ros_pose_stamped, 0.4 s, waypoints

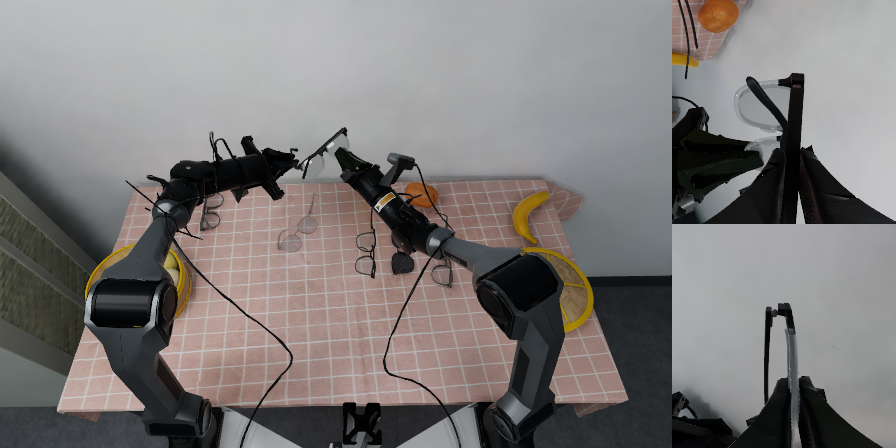R 480 3 293, 80 59 14, 50 -53 -68, 4. L 464 113 292, 56 -75 -36, 83 49 27, 9. Camera -121 19 923, 56 0 -83, -1 -100 -1
right_pose: {position: {x: 0.4804, y: 0.0026, z: 0.2925}, orientation: {x: -0.655, y: 0.042, z: -0.578, w: 0.484}}
right_gripper: {position: 0.0041}
left_pose: {position: {x: 0.4639, y: 0.1130, z: 0.2918}, orientation: {x: 0.475, y: 0.673, z: -0.177, w: 0.539}}
left_gripper: {position: 0.0088}

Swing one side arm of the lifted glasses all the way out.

right_pose: {position: {x: 0.4783, y: -0.0034, z: 0.2925}, orientation: {x: -0.635, y: 0.123, z: -0.505, w: 0.572}}
right_gripper: {position: 0.0000}
left_pose: {position: {x: 0.4491, y: 0.1233, z: 0.3168}, orientation: {x: 0.480, y: 0.644, z: -0.227, w: 0.551}}
left_gripper: {position: 0.0042}
